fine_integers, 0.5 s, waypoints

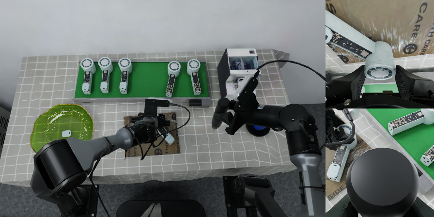R 227 -198 244, 42 55 -72, 78 -63 -2, 37. L 279 22 61, 50 -7 -87, 15 99 0, 52. Camera -9 7 857, 38 -3 -92, -5 -100 1
22734,-19804,24439,-23841,-11335,-9415,3660,27908,2174,6134,1955,26100,-514,5165

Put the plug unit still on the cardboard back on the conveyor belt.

22730,-19792,24432,-23920,-11263,-9399,0,35361,2839,12279,4309,25827,-1123,3766
